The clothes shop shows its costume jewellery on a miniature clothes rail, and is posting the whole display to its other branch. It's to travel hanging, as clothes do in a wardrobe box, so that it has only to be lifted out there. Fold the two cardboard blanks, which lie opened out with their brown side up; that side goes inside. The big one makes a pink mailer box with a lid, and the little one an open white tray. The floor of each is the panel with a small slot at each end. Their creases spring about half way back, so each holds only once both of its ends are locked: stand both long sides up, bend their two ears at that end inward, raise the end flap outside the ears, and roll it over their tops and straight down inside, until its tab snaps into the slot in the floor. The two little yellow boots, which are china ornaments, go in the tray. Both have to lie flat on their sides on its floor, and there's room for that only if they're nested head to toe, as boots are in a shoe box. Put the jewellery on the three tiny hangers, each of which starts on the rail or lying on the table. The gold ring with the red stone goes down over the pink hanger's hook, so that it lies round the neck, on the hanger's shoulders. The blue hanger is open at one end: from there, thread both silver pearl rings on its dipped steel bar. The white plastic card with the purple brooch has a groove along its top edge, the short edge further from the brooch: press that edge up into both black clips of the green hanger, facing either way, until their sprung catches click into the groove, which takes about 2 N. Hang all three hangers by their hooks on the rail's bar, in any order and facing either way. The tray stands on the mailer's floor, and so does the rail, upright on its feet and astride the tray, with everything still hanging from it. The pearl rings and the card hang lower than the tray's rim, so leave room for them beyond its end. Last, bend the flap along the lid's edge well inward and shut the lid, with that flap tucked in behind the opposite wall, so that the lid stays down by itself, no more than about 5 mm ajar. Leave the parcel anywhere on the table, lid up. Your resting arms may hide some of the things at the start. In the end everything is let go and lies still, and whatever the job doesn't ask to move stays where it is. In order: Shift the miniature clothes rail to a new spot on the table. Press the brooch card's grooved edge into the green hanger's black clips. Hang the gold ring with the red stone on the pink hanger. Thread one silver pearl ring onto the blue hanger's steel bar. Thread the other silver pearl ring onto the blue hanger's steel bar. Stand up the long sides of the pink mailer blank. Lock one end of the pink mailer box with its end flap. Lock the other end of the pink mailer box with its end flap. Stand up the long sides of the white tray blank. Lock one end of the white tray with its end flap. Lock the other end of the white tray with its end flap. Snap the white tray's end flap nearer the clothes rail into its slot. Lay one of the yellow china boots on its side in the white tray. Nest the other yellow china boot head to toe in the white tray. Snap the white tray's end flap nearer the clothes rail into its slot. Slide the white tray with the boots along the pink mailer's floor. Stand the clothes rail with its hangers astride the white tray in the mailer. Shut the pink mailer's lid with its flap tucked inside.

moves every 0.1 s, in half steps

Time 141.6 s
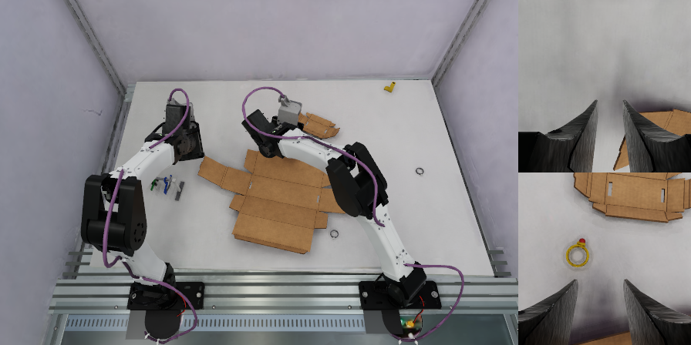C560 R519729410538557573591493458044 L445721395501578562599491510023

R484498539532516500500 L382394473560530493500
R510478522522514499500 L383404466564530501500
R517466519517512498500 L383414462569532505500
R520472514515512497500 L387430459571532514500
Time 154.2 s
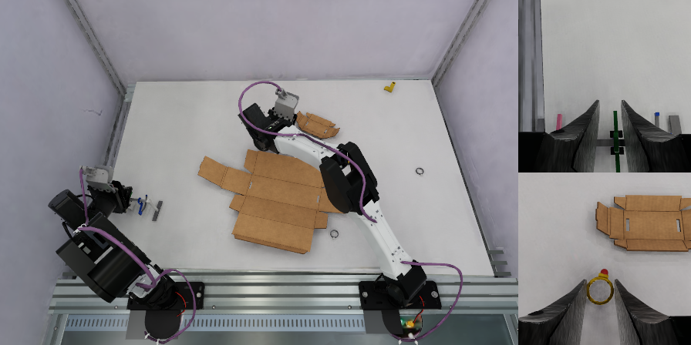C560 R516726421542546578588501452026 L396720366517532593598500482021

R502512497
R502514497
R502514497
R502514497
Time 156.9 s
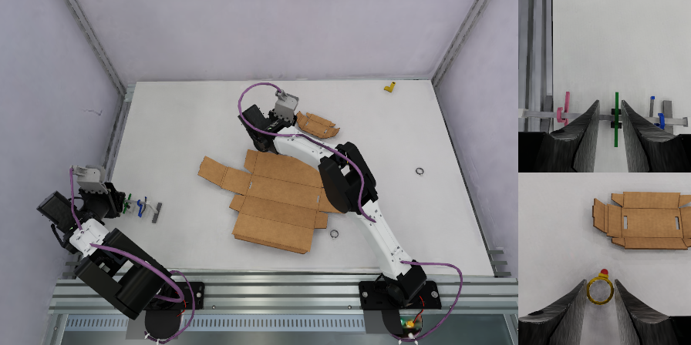C560 R517728421543546577587499451026 L394716358510542590600496491021

L501422487523516504500
L507426500525518505500
L506426506526518506500
L502426508525518508500
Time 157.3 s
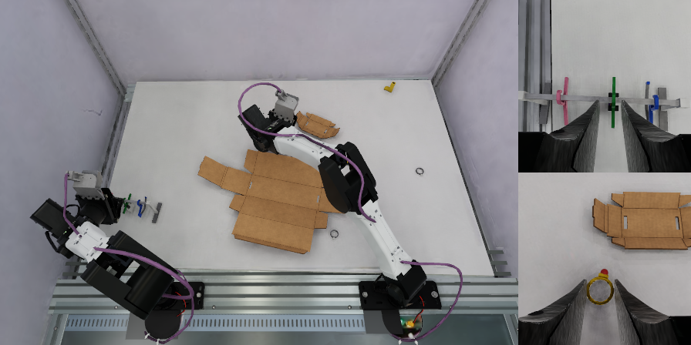C560 R517728421543546577587499451026 L394715353511543590599494491021

L498422508527516509500
L496420507527516509500
L498422508529516510500
L498422508527516509500
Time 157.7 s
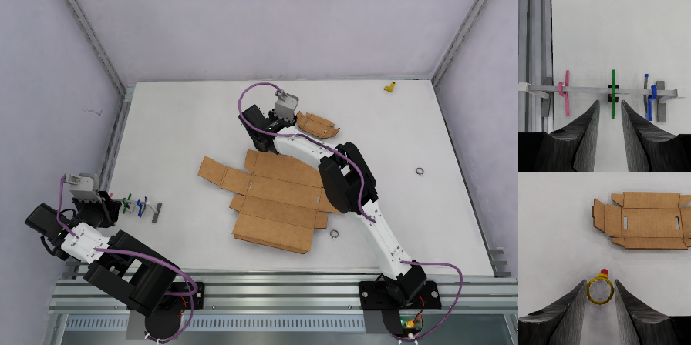C560 R517728421543546577587499451026 L394714351511543589599494490021

L497424512529514510500
L499426518529514510500
L499428522529514510500
L498430524527514509500
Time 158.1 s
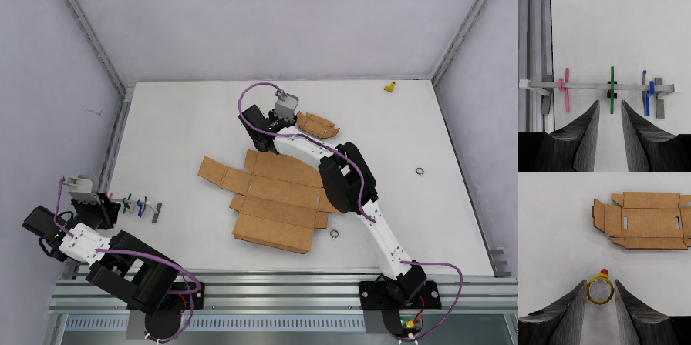C560 R517728421543546577587499451026 L394713349512543589599494489021

L497430526527512509500
L495430525527512509500
L496436523527512509500
L500450521523510504500
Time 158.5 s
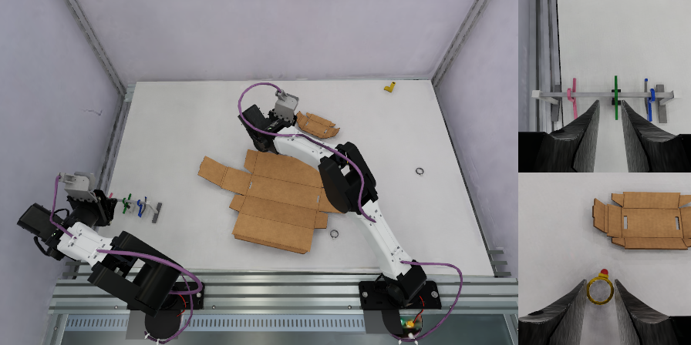C560 R517728421543546577587499451026 L393708351513538592599499487021

L505466515518508501500
L508480510513506498500
L509488505506504497500
L506496501
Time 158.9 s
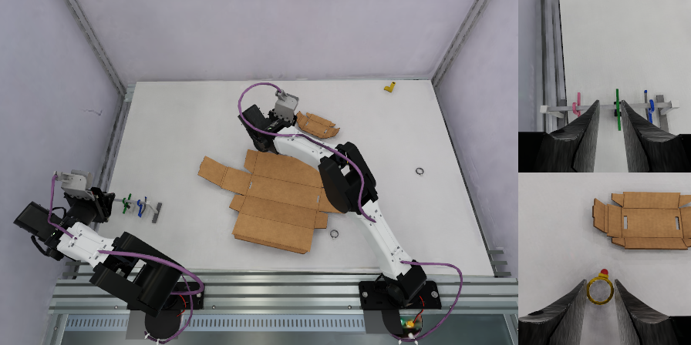C560 R517728421543546577587499451026 L393704352515532594599501484021

L503504499
L501506498
L501508498
L501508498
L501506498
L501506498
L501506498
L499506497
L501506498
L501486498491496495500
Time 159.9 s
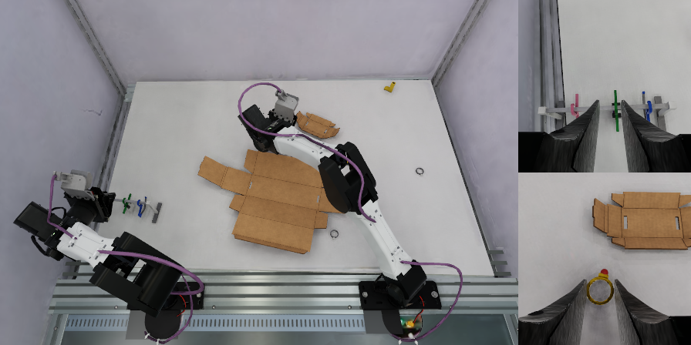C560 R517728421543546577587499451026 L393704352516531594599500483021

L501466498486490492500
L503486499470476480500
L505514499454464471500
L513550498440454460500
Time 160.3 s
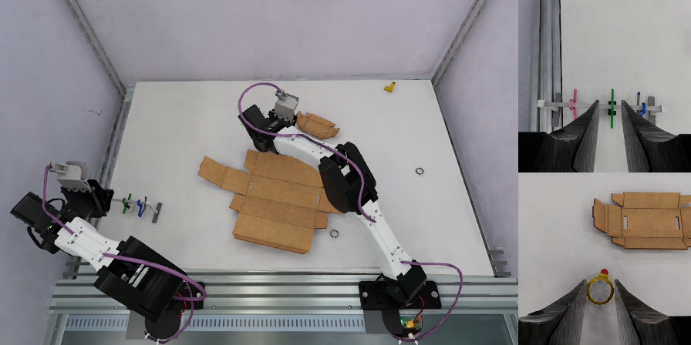C560 R517728421543546577587499451026 L394702353511542590599490492021

L507566492432446453500
L497564489430438457500
L492562486429432459500
L488554484436422472500
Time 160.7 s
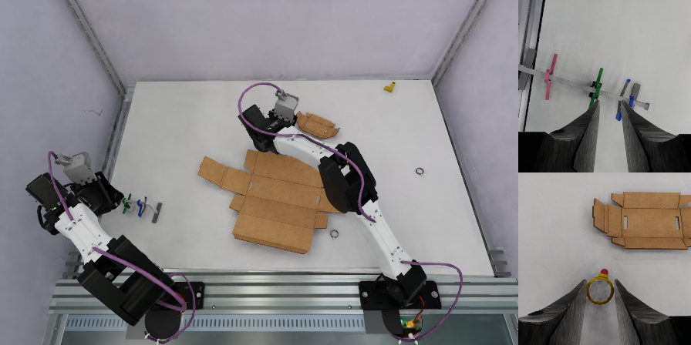C560 R517728421543546577587499451026 L396710353504567574593471521021

L486546485440416484500
L482538483445410495500
L475528483446406501500
L466516487457402510500
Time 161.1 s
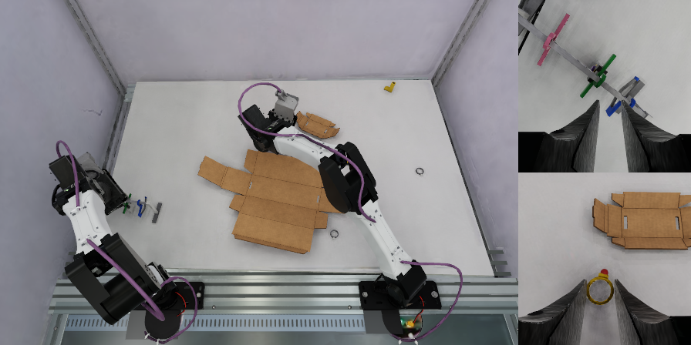C560 R517728421543546577587499451026 L398716353487585551577476559021

L460508488464400518500
L458496492476400533500
L456484495486400543500
L453474498495400553500
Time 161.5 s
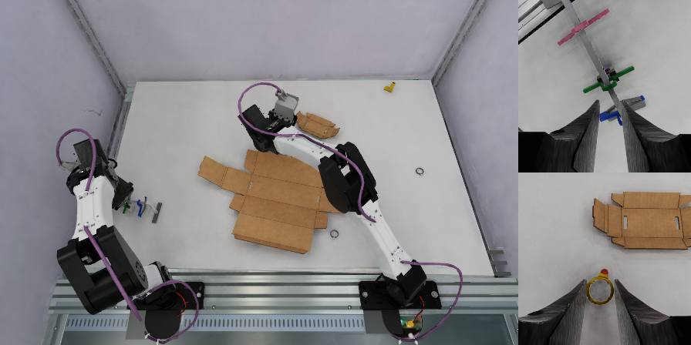C560 R517728421543546577587499451026 L396718354463588529549492587021

L450466499498400559500
L452470495500422548500
L457474491499446537500
L464480482501468526500
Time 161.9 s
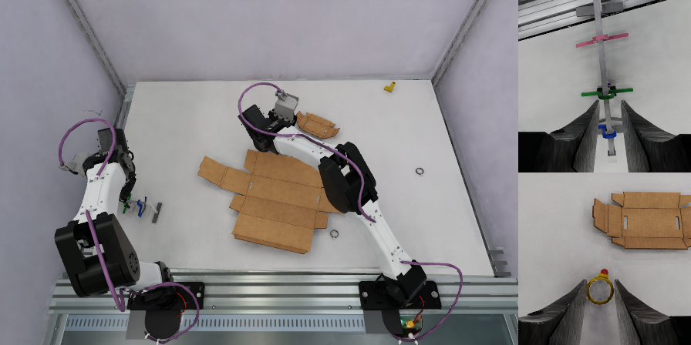C560 R517728421543546577587499451026 L394716356444581514523499597021

L471480483501480519500
L477482489500488516500
L480484491498492515500
L482484494499494513500
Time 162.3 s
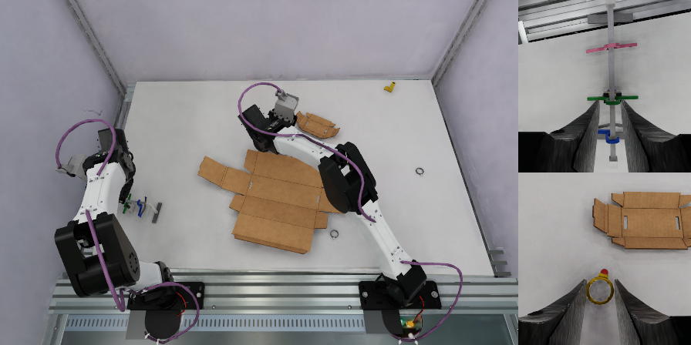C560 R517728421543546577587499451026 L392715354439578509515500599021

L486488496499498509500
L492490498499500506500
L497494501
L500496500
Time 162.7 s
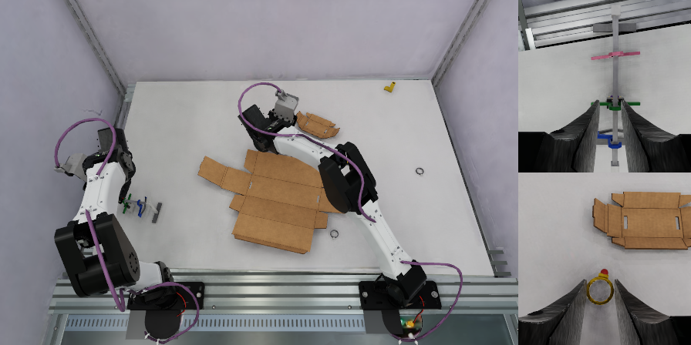C560 R517728421543546577587499451026 L390714353436576508514501599021

hold
hold
hold
L494514503501504498500
L487526506501506498500
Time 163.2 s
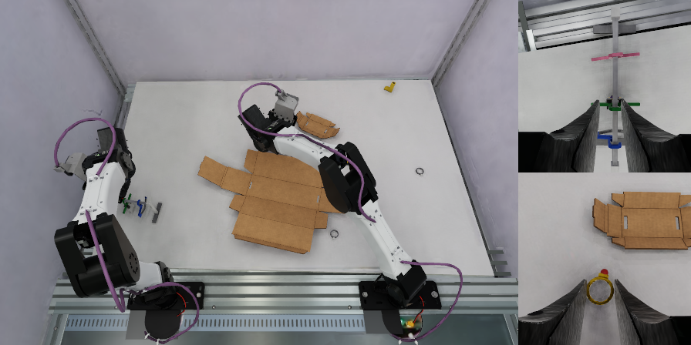C560 R517728421543546577587499451026 L390714354435576508514501599021

L489526507501506498500
L485536505499506497500
L488542505498508496500
L488548505499508495500
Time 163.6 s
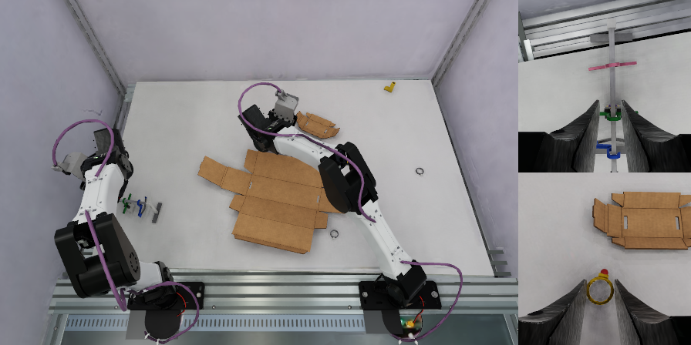C560 R517728421543546577587499451026 L387715355434574510516501599021

L493546505499508495500
L497548505499506495500
L500546504499504495500
L501544503497504494500
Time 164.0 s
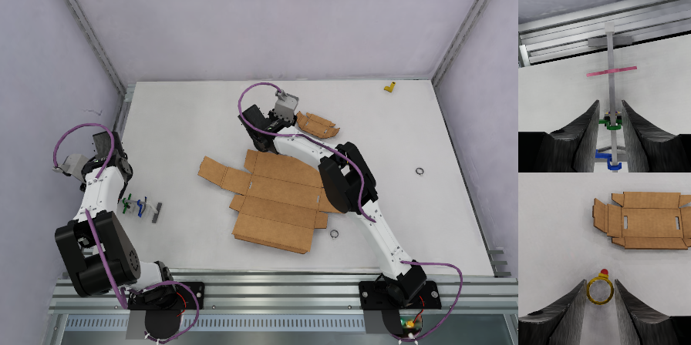C560 R517728421543546577587499451026 L386717355434574512518501598021

L502544501498502492500
L500544500498502492500
L501544498498502492500
L504540498497502494500
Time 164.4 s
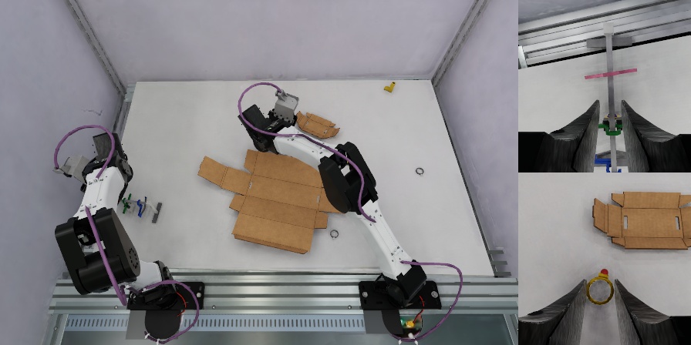C560 R517728421543546577587499451026 L385719355434574512518500598021

L504536498497502494500
L505532499497502494500
L506532497497502494500
L505532496497502494500
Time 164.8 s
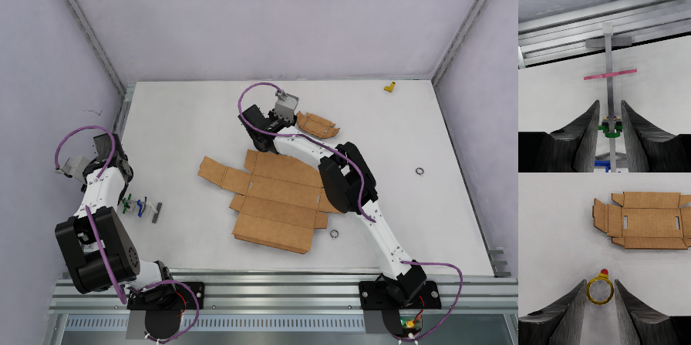C560 R517728421543546577587499451026 L385720355434574511518501598021

L505528496497502494500
L503516499
L501504503
hold
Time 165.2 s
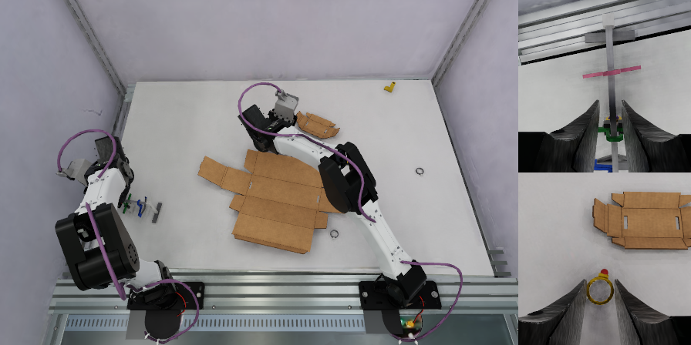C560 R517728421543546577587499451026 L386723355436576511519501598021

hold
hold
hold
L499500497500500500479
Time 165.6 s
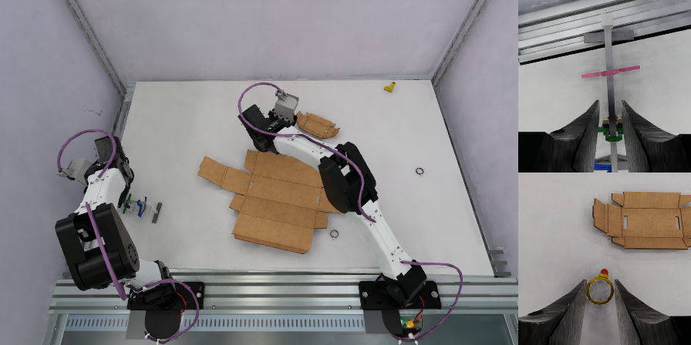C560 R517728421543546577587499451026 L386723355436576511519501598021

L499500497500500500479
L499500497500500500487
L501500498500500500495
L501500498500500500495
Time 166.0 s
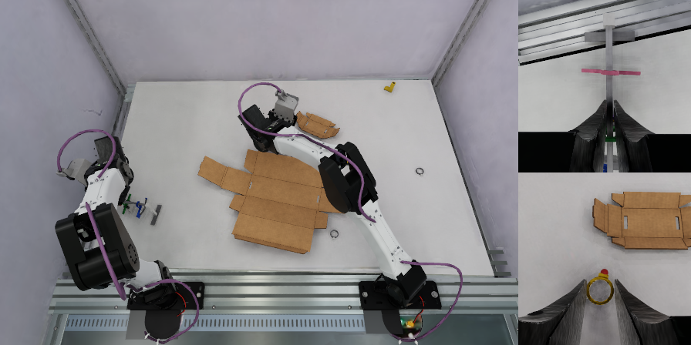C560 R517728421543546577587499451026 L386723355436576512519501598006

L501500498500500500495
hold
hold
hold
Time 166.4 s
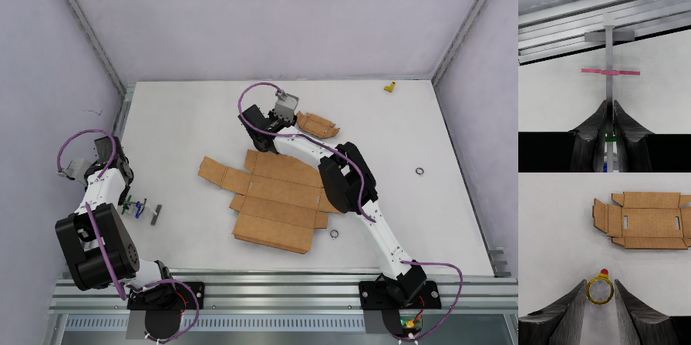C560 R517728421543546577587499451026 L386723355436576512519501598006

hold
hold
hold
hold
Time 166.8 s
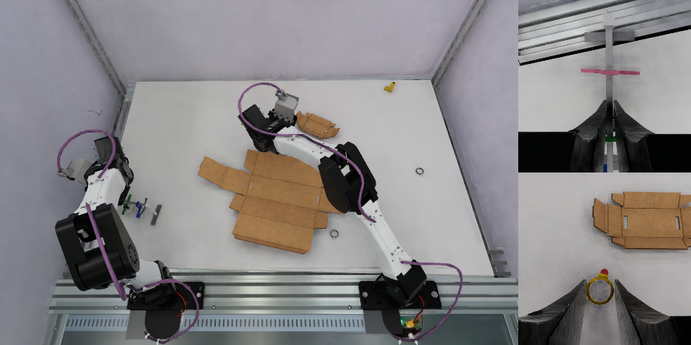C560 R517728421543546577587499451026 L386723355436576512519501598006

L501494498
L501488498
L501482498
L501476498
L499468497
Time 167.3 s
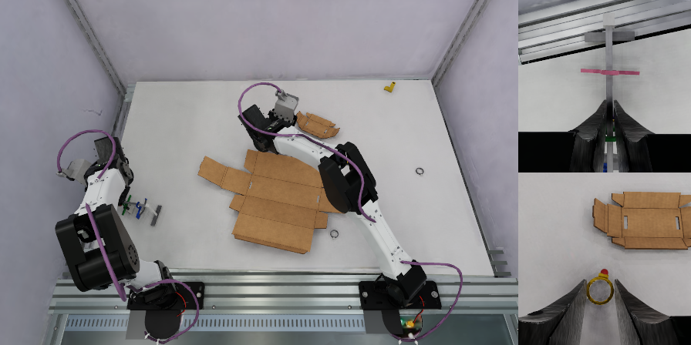C560 R517728421543546577587499451026 L386723355436576511519501598006

L499460502
L499452506
L498444511
L497450512
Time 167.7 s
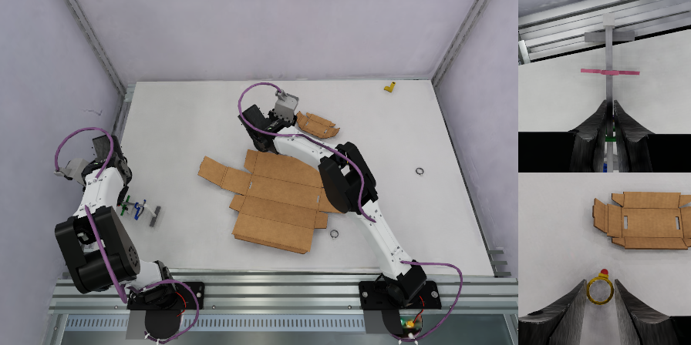C560 R517728421543546577587499451026 L386720353437577509518503598006

L499458513
L497466512506500501495
L496468514506500501495
L494468518508500502495
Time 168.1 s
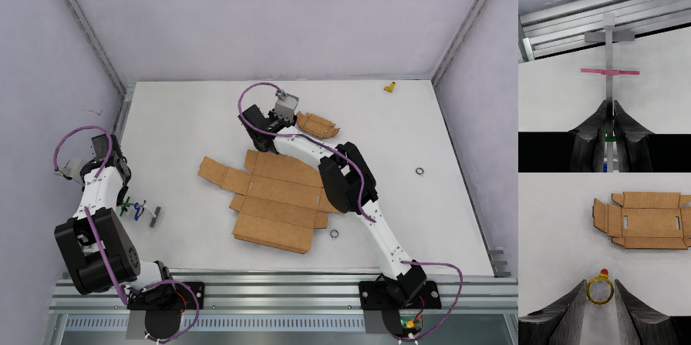C560 R517728421543546577587499451026 L387720353438578508519505598006

L495466520510500503495
L493470519509500505495
L496480511505500503495
L500492504
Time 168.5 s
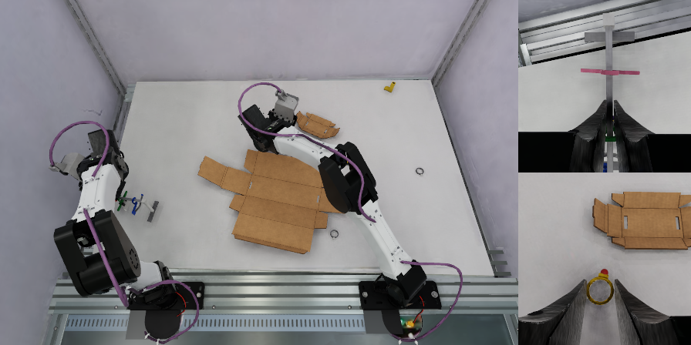C560 R517728421543546577587499451026 L386716355437576511519501598006

hold
hold
hold
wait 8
L515502518
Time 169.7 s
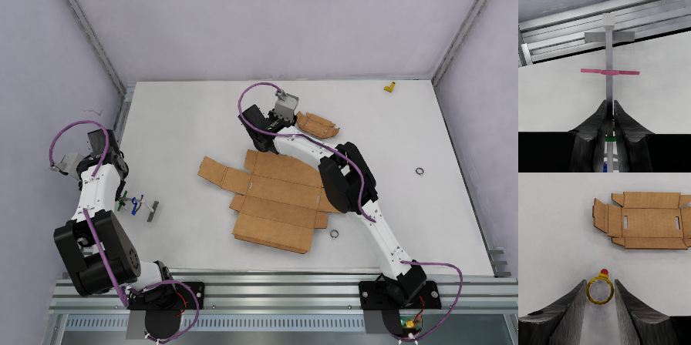C560 R517728421543546577587499451026 L386716355437577511519501598006

L532502537501500503495
L547502555
L554506559500498504495
L550506553500494504495
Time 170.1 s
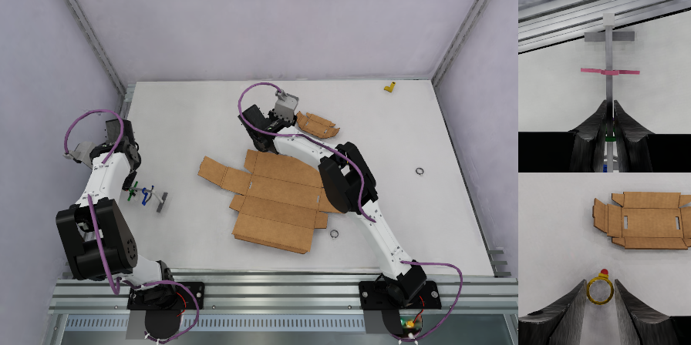C560 R517728421543546577587499451026 L393715364436576514522501598006

L547506546499492506495
L530504527500492504495
L526504522500492504495
L522504518498492503495
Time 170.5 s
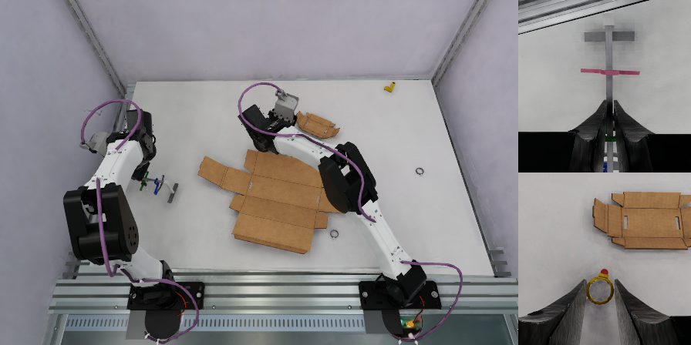C560 R517728421543546577587499451026 L399716371435575514521500598006

L523502520497494505495
L520506517495496504495
L512514503495496504495
L502520492496496502495
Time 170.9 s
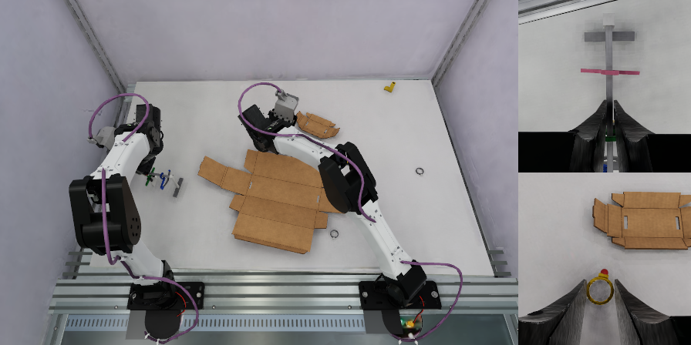C560 R517728421543546577587499451026 L402716375434574514520499598006

L497518489496496502495
L498524487496498502495
L498530487495498501495
L498532487494498503495
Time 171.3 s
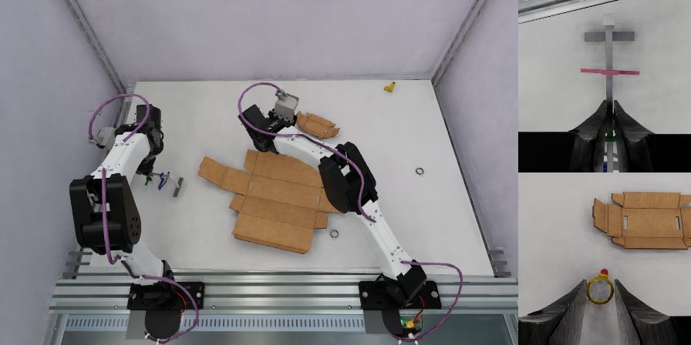C560 R517728421543546577587499451026 L402716375434574514520499598006

L498534487494498503495
L498534487494498503495
L499534486495498501495
L499532486
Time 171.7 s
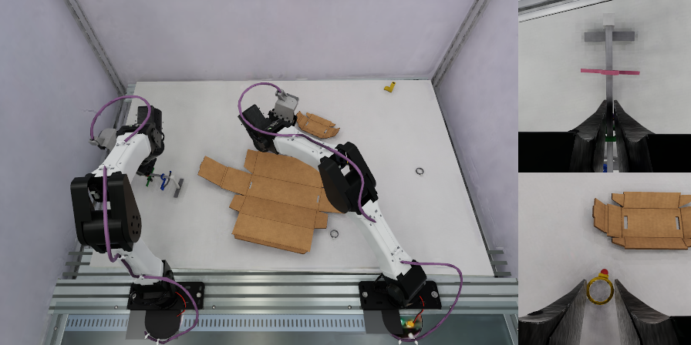C560 R517728421543546577587499451026 L402718376434574514520499598006

L499530486
L499526486
L499524486495498501495
L499524486495498501495
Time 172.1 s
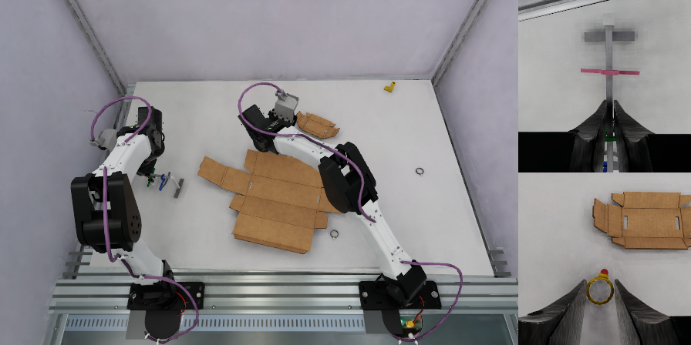C560 R517728421543546577587499451026 L402718376434574514519499598006

L499524486495498501495
L499522486495498501495
L498514492
L500506496
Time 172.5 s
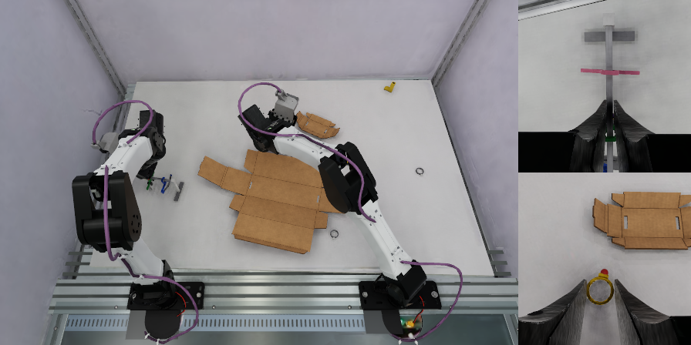C560 R517728421543546577587499451026 L402721374433573512518501598006

L502506497
L502504497
L502504497
L504504498
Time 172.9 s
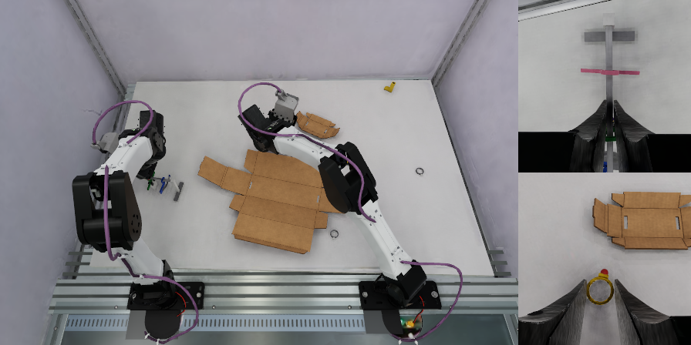C560 R517728421543546577587499451026 L401721374433573512518500598006

L504504498
L502504497
L502504497
L502504497
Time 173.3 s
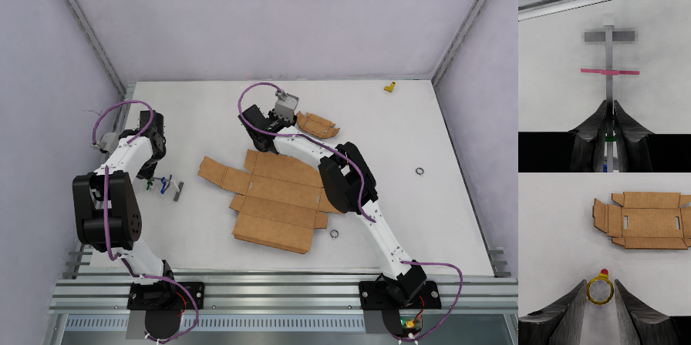C560 R517728421543546577587499451026 L401721374432573512518501598006

L502504497
L502504497
L502504497
L502504497
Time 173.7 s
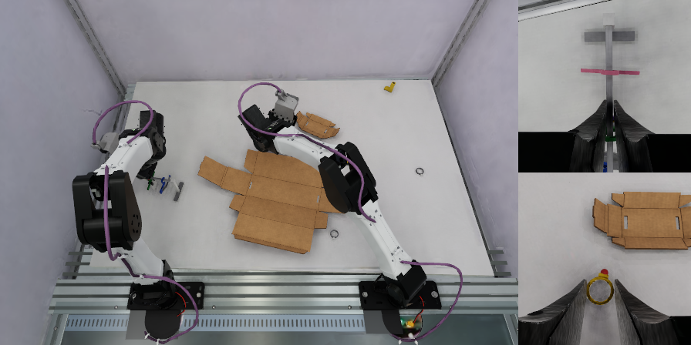C560 R517728421543546577587499451026 L401721374432573512518501598006

L502504497
L502504497498502499517
L502504497498502499517
L503502499498502499515
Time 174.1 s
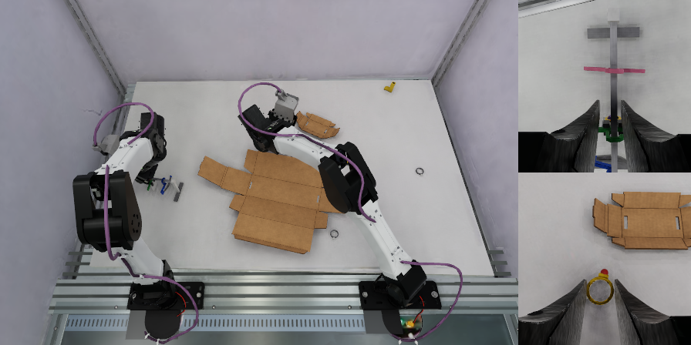C560 R517728421543546577587499451026 L402723373433574511518502598021

L500492507
L499488509
L499488509
L499488509
L498488508
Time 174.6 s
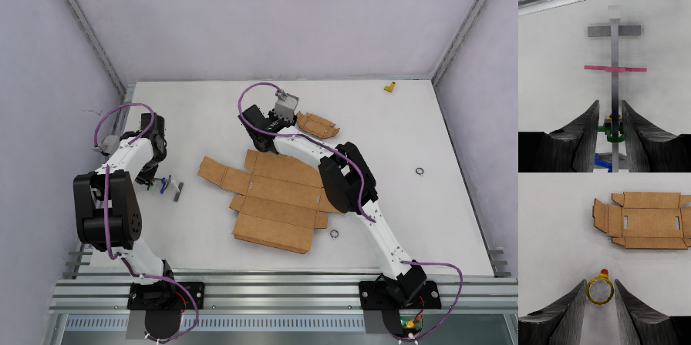C560 R517728421543546577587499451026 L402723373433574511518503598021

L498488508
L498488508
L498488508
L500492504
L499494502
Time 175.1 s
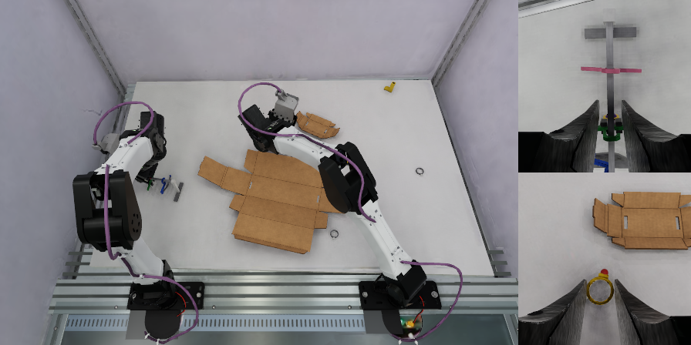C560 R517728421543546577587499451026 L402722374433574512519502598021

hold
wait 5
L505480499
L514464496
L519450495
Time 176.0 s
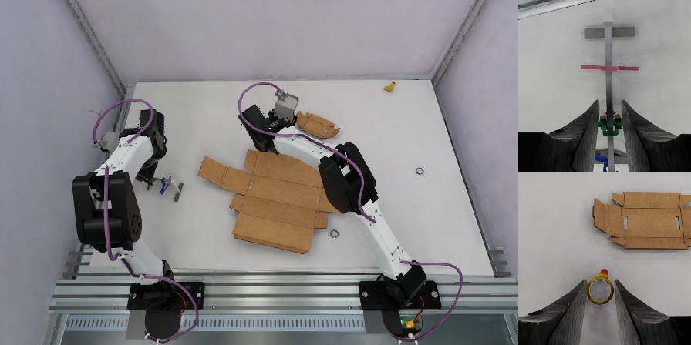C560 R517728421543546577587499451026 L403719374433574513520501598021

L521446492
L513464486
L505484484497494501500
L499500486496494502500
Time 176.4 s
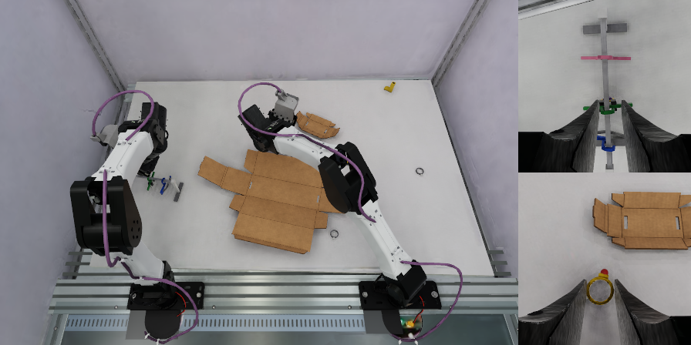C560 R517728421543546577587499451026 L405713374434574514521501598021

L497504489497494501500
L497502494499494502500
L498502496
hold
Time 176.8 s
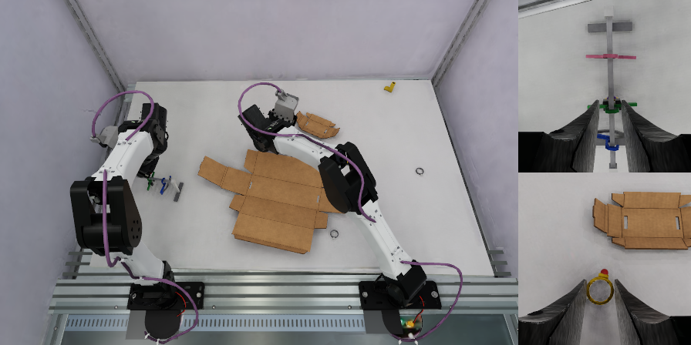C560 R517728421543546577587499451026 L405713373434574512520502598021

hold
hold
hold
L499504502
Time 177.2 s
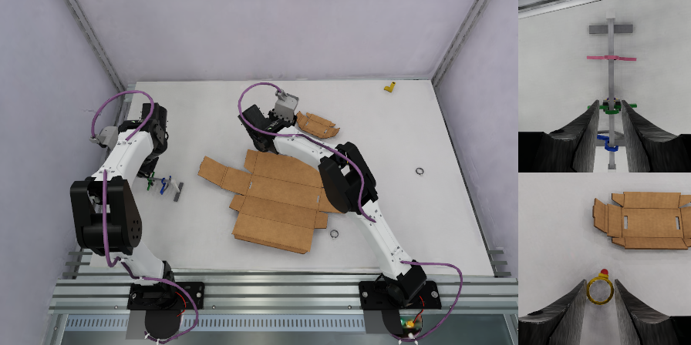C560 R517728421543546577587499451026 L405713373433573512518501598021

L499504502
L500504500
L500506500
L500504500
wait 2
